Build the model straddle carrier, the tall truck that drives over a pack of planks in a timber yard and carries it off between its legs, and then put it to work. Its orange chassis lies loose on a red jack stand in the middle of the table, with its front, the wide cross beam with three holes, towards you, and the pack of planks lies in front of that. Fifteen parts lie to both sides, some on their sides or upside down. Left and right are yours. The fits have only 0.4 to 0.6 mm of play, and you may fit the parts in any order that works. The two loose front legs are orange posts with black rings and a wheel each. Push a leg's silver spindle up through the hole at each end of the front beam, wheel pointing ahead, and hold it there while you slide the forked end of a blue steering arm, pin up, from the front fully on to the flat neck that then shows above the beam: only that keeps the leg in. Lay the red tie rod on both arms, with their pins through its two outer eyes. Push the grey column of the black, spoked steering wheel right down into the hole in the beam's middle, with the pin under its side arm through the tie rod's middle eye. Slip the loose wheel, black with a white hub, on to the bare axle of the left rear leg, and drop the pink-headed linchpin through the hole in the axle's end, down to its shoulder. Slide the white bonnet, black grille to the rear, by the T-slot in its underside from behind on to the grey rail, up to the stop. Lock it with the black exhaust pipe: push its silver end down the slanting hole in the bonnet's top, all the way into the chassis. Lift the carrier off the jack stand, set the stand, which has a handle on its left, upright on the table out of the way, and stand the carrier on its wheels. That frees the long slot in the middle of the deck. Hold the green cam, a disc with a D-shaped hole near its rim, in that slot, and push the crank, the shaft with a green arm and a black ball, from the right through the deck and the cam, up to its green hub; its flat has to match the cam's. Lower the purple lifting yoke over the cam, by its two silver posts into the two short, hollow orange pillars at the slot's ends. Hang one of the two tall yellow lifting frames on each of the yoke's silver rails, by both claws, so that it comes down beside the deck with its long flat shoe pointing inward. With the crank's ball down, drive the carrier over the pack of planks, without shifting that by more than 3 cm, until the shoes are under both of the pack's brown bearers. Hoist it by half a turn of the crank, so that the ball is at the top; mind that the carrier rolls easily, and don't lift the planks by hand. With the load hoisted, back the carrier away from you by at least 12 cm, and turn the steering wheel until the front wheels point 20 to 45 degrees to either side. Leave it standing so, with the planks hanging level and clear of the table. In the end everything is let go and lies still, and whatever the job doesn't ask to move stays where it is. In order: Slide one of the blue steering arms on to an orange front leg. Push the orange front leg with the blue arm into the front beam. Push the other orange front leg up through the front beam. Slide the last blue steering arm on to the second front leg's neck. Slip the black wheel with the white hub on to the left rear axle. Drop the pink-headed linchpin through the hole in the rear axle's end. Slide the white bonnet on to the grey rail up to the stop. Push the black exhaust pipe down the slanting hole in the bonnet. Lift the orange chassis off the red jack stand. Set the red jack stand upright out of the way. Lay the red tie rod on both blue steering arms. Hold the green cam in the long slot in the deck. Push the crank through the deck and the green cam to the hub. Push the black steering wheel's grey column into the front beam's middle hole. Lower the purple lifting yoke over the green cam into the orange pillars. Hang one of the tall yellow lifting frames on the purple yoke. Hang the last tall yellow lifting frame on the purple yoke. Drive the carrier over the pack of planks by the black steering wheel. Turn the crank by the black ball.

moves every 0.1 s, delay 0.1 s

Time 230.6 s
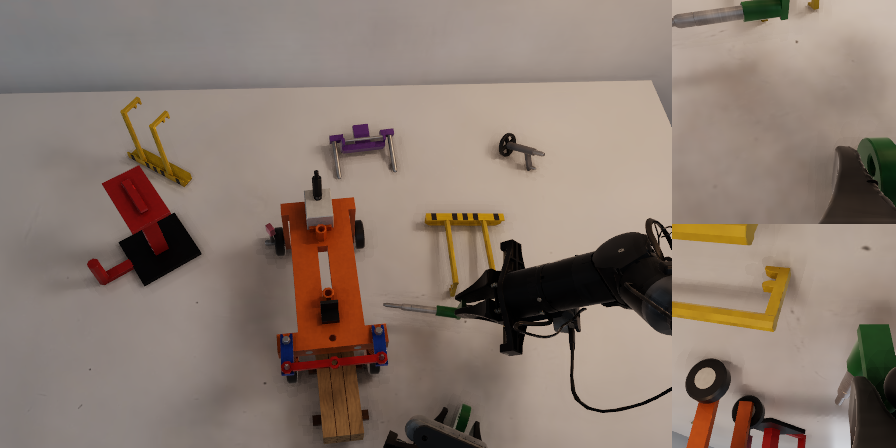C557 R541688336438576517486510402014 L536691301537549579591500458033

R503511490491504500490
R502509492493503500490
R501510494496502501490
R500510496
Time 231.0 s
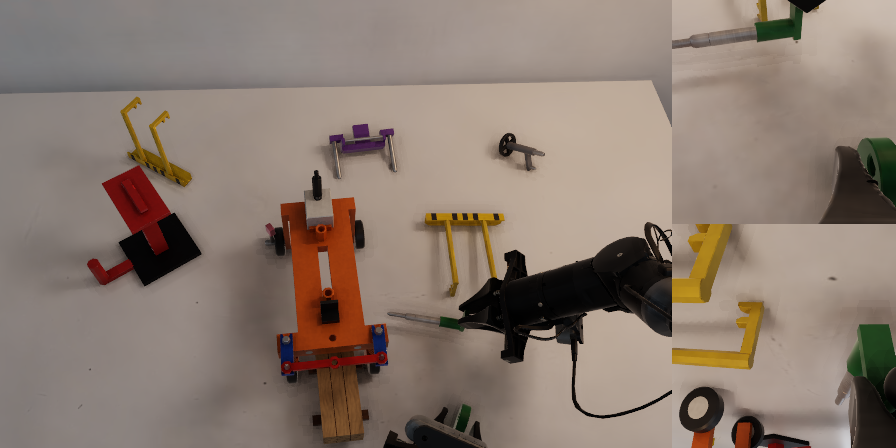C557 R542691334439578513482502402014 L536691301537549579591500458033

R500511497
R499510499
R500508501
R500508501
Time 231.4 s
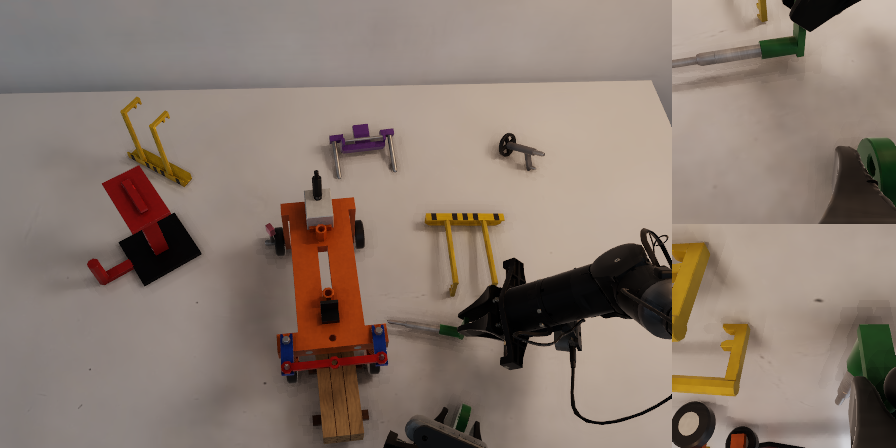C557 R542694332438578511482500402014 L536691301537549579591500458033

R499508501
R499506500
R499504500
R499502500
